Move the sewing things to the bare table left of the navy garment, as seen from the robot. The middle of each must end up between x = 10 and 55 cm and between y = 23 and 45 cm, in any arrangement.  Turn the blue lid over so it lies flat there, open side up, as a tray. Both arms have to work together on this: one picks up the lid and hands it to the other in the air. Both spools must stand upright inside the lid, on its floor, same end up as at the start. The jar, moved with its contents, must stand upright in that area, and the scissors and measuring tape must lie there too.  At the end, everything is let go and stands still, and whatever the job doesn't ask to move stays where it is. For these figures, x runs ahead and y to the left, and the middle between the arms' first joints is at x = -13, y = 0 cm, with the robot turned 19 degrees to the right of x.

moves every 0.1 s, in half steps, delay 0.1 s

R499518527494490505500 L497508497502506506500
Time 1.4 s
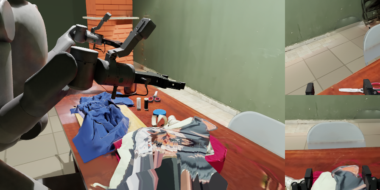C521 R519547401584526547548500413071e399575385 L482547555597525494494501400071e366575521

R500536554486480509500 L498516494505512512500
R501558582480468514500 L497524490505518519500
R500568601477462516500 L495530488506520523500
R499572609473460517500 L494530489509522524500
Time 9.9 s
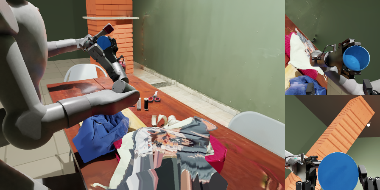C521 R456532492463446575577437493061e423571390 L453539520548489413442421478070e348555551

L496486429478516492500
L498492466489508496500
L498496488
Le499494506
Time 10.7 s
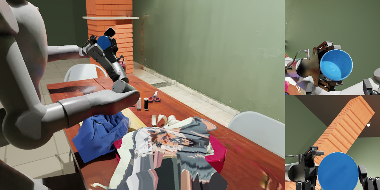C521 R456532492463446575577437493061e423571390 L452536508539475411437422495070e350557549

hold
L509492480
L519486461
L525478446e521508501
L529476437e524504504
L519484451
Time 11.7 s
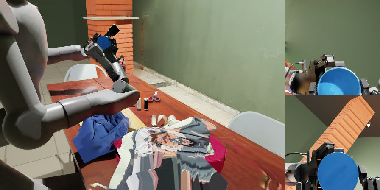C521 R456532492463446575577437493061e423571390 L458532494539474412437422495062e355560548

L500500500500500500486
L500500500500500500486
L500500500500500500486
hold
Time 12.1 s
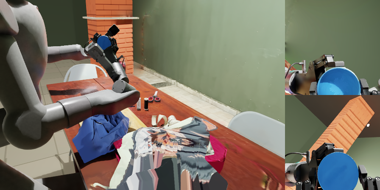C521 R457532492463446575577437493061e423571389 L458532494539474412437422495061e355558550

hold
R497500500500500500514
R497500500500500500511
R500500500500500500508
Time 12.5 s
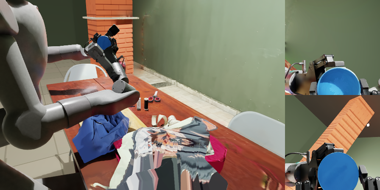C521 R456532492463446575578437493065e423571389 L458532494539474412437422495061e355558550

hold
hold
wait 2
R501502479 L502498527
R500504459 L500498554
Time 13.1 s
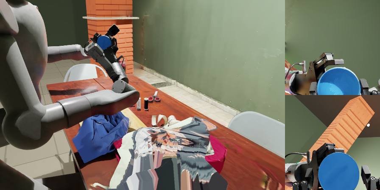C521 R456532492463446575577437493069e422571388 L458532495539474412437422495061e355557551

R516504432498504504500 L513518591518492506490
R533502418498508507500e502480421 L519540611531484513490e484428560
R562498421495512509500e512472423 L523556619542478517490e477414560
R578494431492512512500 L523572613549474522490
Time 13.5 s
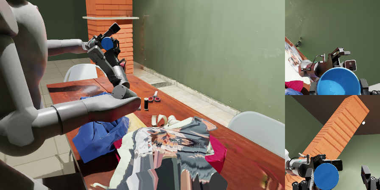C521 R461532479468445577579440491069e422569378 L461537513546489412442421480061e353548559

R589486435493514514500 L525578612553472524490
R592488435493516514500 L522576612553474524490
R592488435493516514500 L523574613552474522490e496436529
R593488434493516514500 L523572613549474522490e502438527
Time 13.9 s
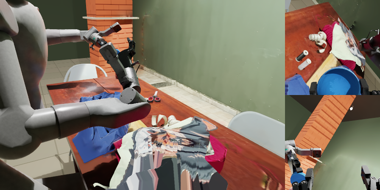C521 R479530465481447582584448486069e425564368 L466553536560529426463428441061e350535566

R593488434492516512500 L522574612550474523490
R592488435493516511500 L522574612552474522490
R592486435495516512500 L521570610552476522490
R592486435493516514500e526466471 L521568610550476523490e530466517
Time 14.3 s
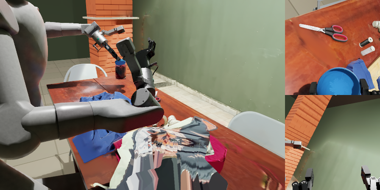C521 R497528453495450586587455479069e429559362 L470569559564562456487452413061e352527570

R593484434493516514500e527464473 L523568610549476522490e537488514
R593486434493516514500 L523570610551476520490
R592486435493516514500 L523580587541480515490
R592484432495516512500 L523588566532484510490
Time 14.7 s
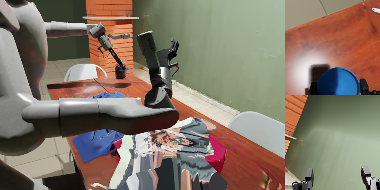C521 R516526440510454588588463471069e433553358 L474585583557582494509486401061e359527572

R592482432495516512500 L515602540519488508490
R592482435495516512500 L510606518509494505490
R569484448496512508500 L502574506e516520492
R548486463497508505500 L500538500
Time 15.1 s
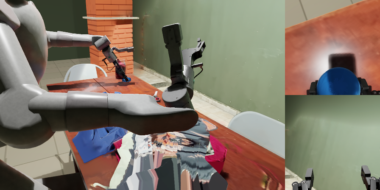C521 R534523427523460589588470464069e439548358 L476604590552585509516500401061e365537569

R524494482 L503510503500500500514
R508496494 L500504503500500500511
L503498500500500500509
hold
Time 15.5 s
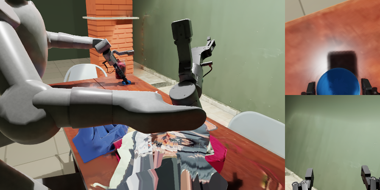C521 R538522424526461588588471462069e441546358 L476607591552585509516500401069e366537569

hold
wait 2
L496472498
L492444499
L495428465503500495500
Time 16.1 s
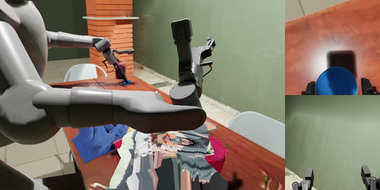C521 R538522424526461588588471462069e441546358 L476604590552585508516500401070e365536569

L499432426502502490500
L503462384500506490494
L505484371501506489494e480518488
L510494355500506487492e489532483
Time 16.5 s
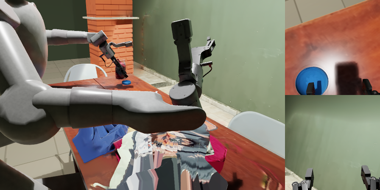C521 R538522424526461588588471462069e441546358 L477593575558581509516500401067e360536568

L508494359503506487500
L511494353500506487494
L511494353499506486500
L511492353499506486493
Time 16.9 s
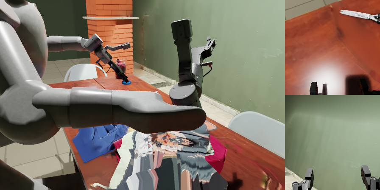C521 R538522424526461588588471462069e441546358 L479591547565575509513501401059e361546563

L510490355499506486495
L514488354499508486493
L513490355500508487500
L513490355499506486494
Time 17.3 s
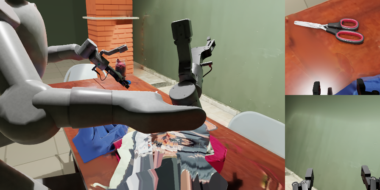C521 R538522424526461588588471462069e441546358 L481590519573568508509501400052e366559552

L513488355497506487500e534562410
L508492387498504491496e524548423
L503496419498504494500
L501500463
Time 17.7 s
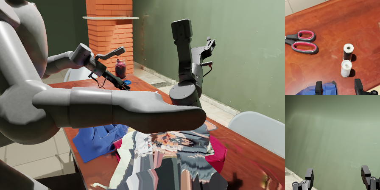C521 R538522424526461588588471462069e441546358 L484588495578562505506500400046e372569538

L501500489
hold
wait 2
L523514502
L542530504
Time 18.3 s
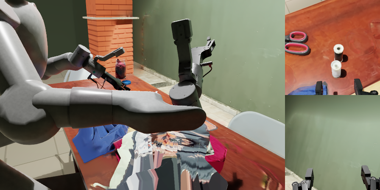C521 R538522424526461588588471462069e441546358 L484588492579561505506500400046e374570536

L555546504
L557556503
L538546502
L520530502e508504488
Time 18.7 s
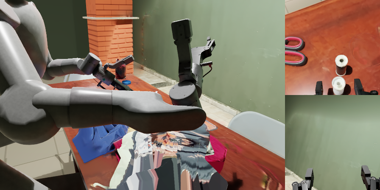C521 R538522424526461588588471462069e441546358 L494597492579561505506500400046e379570535

L507512499500500500464e501504489
L502506499498498501464
L499502498498500501476
L500502500500500500492
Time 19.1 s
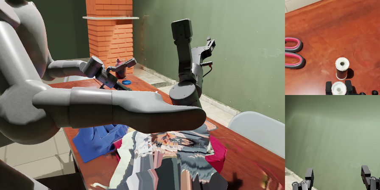C521 R538522424526461588588471462069e441546358 L496600492579561505506500400019e380571534

L498502501500500500491
L497502500500500500491
hold
hold
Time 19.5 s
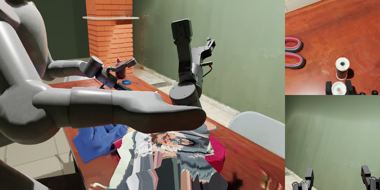C521 R538522424526461588588471462069e441546358 L496600492579561505506500400019e380571534

L498470501
L500440503
L495412535499496498490
L488402567499494498490
L478434609500490497490
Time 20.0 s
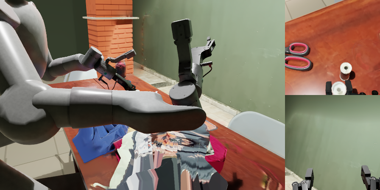C521 R538522424526461588588471462069e441546358 L494588496578563505507500400019e379570535

L470470631502486496490
L462494643503486500490
L462496640500488500490
L463496644502486499490
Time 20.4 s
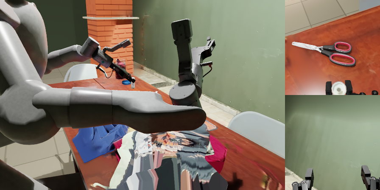C521 R538522424526461588588471462069e441546358 L488582522578562511515499401019e369564546

L462498643503486500490e426450543
L461498641503488500490e431450533
L461500644501486502490
L460506647501486502490
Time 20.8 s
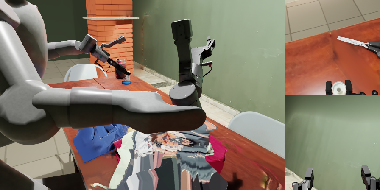C521 R538522424526461588588471462069e441546358 L481582549577561517523499403019e354553555

L461512644503488500490
L460530640501492502490
L460542634501494502490
L469540604501494502490e483488501
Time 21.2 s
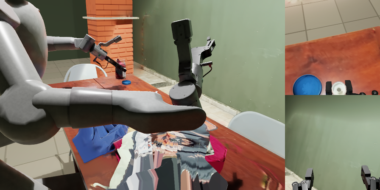C521 R538522424526461588588471462069e441546358 L474585577576561522528499404019e345543560

L478534570e493500498
L493518532
L497506513
hold
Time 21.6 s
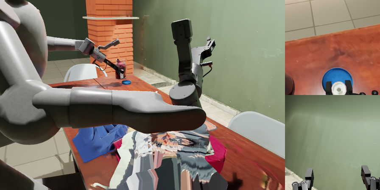C521 R538522424526461588588471462069e441546358 L470591589575562524530500405019e343541560

L501496502
L501496502
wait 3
L515504506
L530508509
L543516511
L550520513
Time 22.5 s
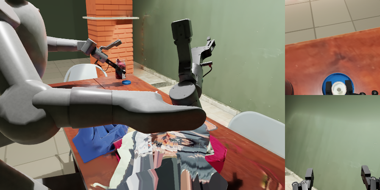C521 R538522424526461588588471462069e441546358 L474592590575562524530500405019e347542561

L535526510
L517530504
L504528499
L502520499
